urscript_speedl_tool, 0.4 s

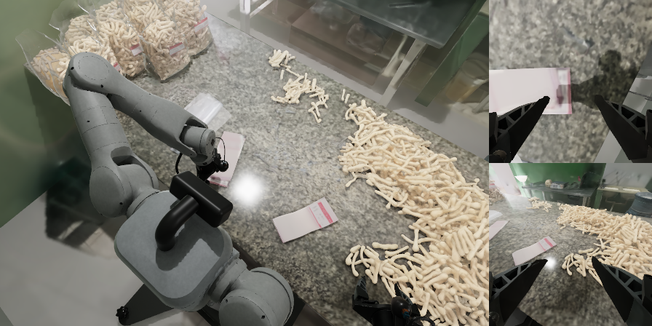R 336 803 90, 24 59 77, 95 1 -30, 82. L -130 978 473, 9 100 -3, -30 0 -95, 82. Camera 1025, -1 88 48, 100 1 0

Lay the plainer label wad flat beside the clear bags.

speedl(in_tool([0.000, 0.000, 0.000, 0.00, 0.00, 0.00]), a=5) # right
rq_move(0) # right
speedl(in_tool([0.001, -0.002, 0.022, 0.00, 0.00, -0.02]), a=5) # left
rq_move(162) # left
